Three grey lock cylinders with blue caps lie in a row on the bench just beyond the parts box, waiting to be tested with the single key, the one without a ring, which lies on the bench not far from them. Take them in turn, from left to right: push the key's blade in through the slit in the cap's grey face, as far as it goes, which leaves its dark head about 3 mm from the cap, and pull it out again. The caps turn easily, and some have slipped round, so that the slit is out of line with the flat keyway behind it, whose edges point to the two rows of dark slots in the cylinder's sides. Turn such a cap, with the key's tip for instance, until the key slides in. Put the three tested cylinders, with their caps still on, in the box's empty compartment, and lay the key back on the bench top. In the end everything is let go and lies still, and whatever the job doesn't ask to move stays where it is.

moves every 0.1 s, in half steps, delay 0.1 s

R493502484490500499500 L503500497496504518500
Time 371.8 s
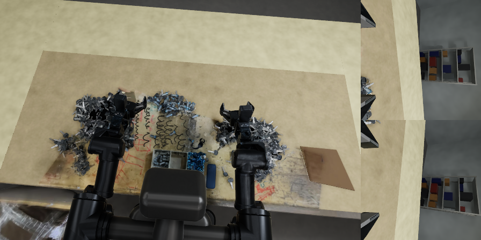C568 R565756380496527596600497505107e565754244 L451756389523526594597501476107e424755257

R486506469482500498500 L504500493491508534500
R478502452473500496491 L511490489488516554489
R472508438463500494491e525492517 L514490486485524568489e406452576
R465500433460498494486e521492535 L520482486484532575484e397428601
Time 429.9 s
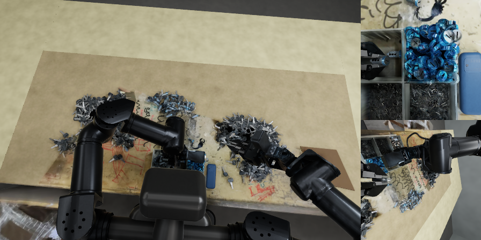C568 R550729318430558541551500586006e624671222 L497796314500600500490500400012e439695321

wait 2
L497500500501500501514
L497500500501500501508
L499500499500500500506
hold
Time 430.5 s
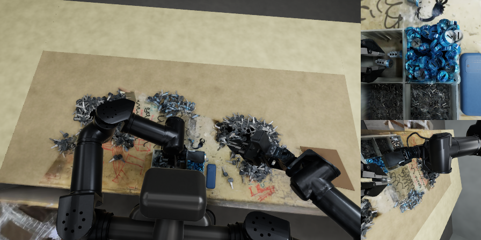C568 R550729318430558542551500586006e624671222 L497796314500600500490500400019e438695321

hold
hold
L500476500
L500450500
L518430530501512499500
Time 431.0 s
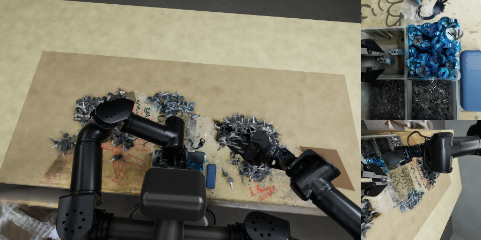C568 R550729318430558542551500586006e624671222 L496794313500600499491499400019e438693322

L532424553503522500500
L549452581504532499505
L559484597504540499505
L554502601503542503507
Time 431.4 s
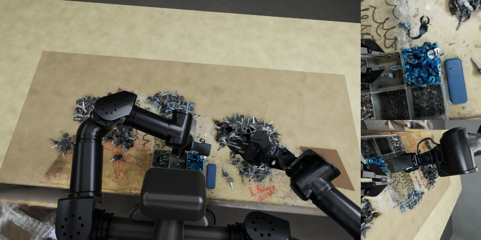C568 R550729318430558542551500586006e624671222 L504783324501600498472499404022e443683322

L553504602503542503500
L540518589506532503500e531528495
L529532569504524501500e509570497
L521548521497510500500
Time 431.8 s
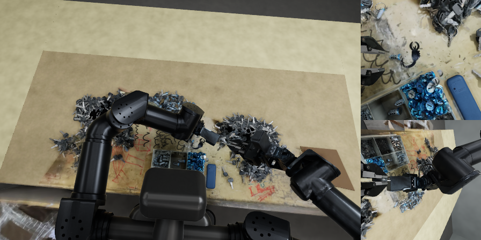C568 R550729318430558542551500586006e624671222 L514785344499600501447501415027e452681321

L507550501
L503528494
L504508496
L506498500
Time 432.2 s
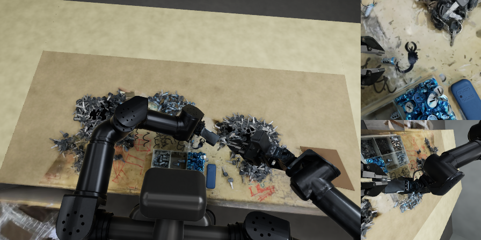C568 R550729318430558542551500586006e624671222 L515792345499600500445499417027e452691321

L504498501
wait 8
L497514497
L494528497
L494536497
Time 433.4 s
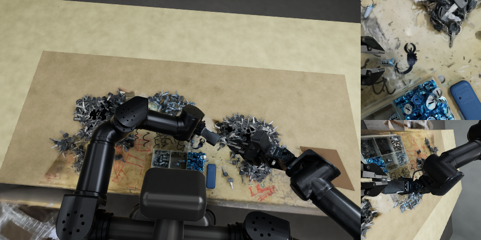C568 R550729318430558542551500586006e624671222 L515793345500600500445500416027e452692320

L497536497e493542493
L500526494e492538494
L499520493
L497512500
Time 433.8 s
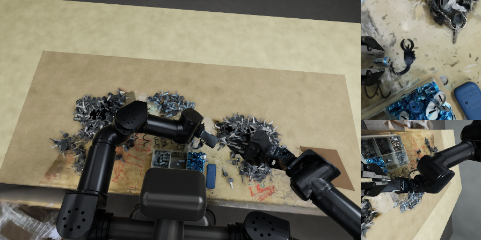C568 R550729318430558542551500586006e624671222 L515799345499600500444500417027e452699319

L497506500
L497504500500498500473
L500502500500498500473e490512499
L500502500499500499483e490512499
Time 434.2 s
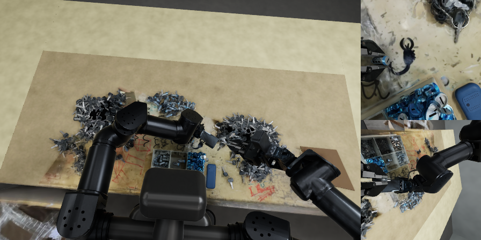C568 R550729318430558542551500586006e624671222 L515800345499600500445500416014e452700319

L499502499499500499489
L497500500500500500489
L497500500500500500489
L497480500
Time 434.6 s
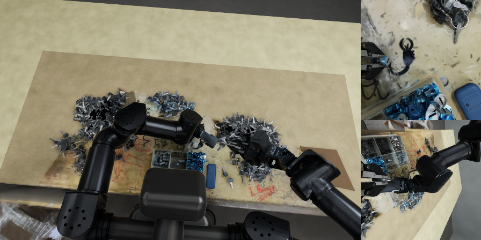C568 R550729318430558542551500586006e624671222 L515800345500600500445500417012e450701319

L497458500
R483514508511490494495 L490432507501496490490
R467528518521482487495 L480420508502494479490
R445542524527474485495 L465428512500490466490e373490505
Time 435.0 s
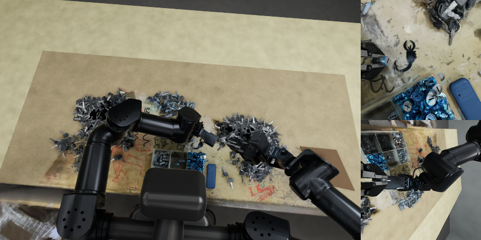C568 R549731319431558543548492587006e625673224 L514791344504600500446502416012e444697320

R435548528533468482495 L457440511500488458490e352508489
R423556531535464479495 L450450507497486452490
R419560535540462478495 L453452504496486453490
R416562535540460478495 L458458505496488459490
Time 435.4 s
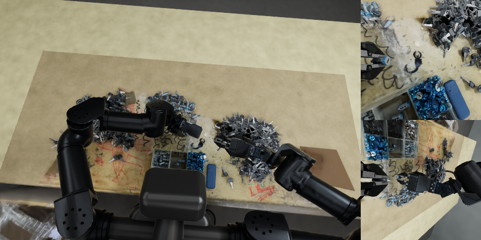C568 R537741327431559543524462589006e626682239 L506779347534594502456517412012e417697318

R418562533540460478495 L463464503496490465490
R422558532537464478495 L480470497497494477490
R426554528534468480495 L496476493499496487490
R436544524528472483495 L509484492499500493490
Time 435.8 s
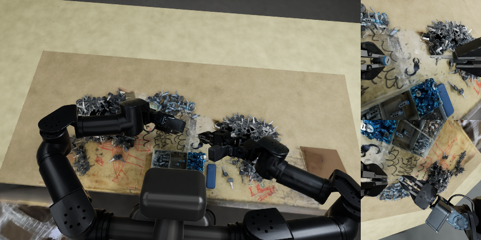C568 R523752335431558543492435575006e623695255 L501772347552585503465524409012e401698311

R446540519523476486495 L503494497
R469522511513486493495e481530524
R486506503e491516506
R496500499
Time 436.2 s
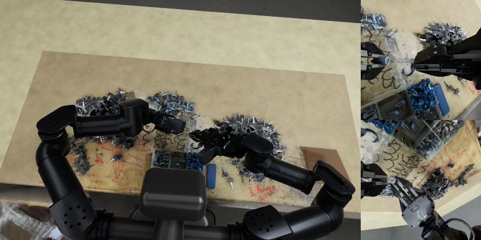C568 R516758338430558542477427564006e618702263 L501771347554584502466524409012e400698310

R496500499
R496498499
R496498499
R497498500
R497498500
R496498501
R497498500
R497498500
R497498500
R497498500
R496498499
R496498499
R497498500
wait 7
R496504504503498497495
R493508507507496496495
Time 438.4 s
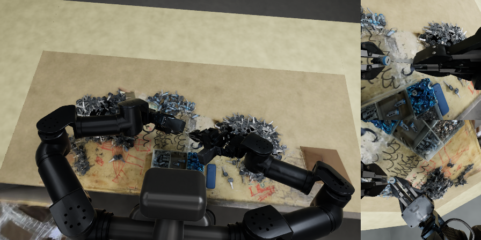C568 R515758338430558542477426563006e618703263 L501771347554584502466524409012e400698310

R494506506506496497495
R494506503504494496495
R493506504507494496495
R490506504504496499495
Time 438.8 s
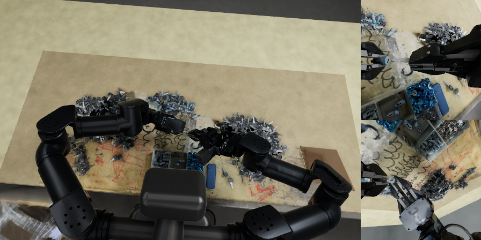C568 R514760340430558542472424559006e617704265 L501771347554584502466524409012e400698310

R491508503
R491508503
R491508503
R490508504
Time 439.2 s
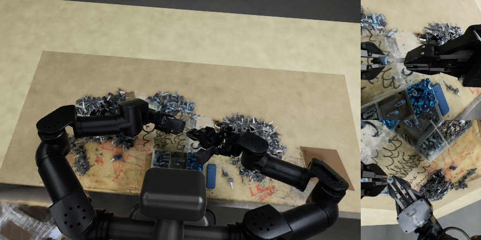C568 R512761341430558542471424558006e616705266 L501771347554584502466524409012e400698310

R500500500
R500500500 L504498496
L506498494
L504498496
L504498496
R501500499 L503500497
R503500497 L503500497
R504504496 L503498497
R504506496 L503500497
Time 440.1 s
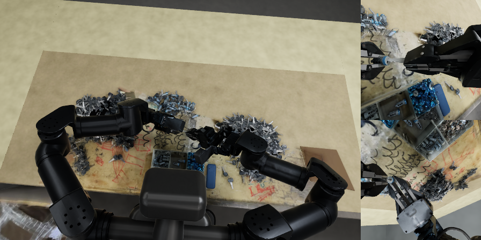C568 R512761341430558541471424558006e616705267 L501771347554584502466524409012e400698310

R501504499
R500504500
R499502501
R497500503
R497502503
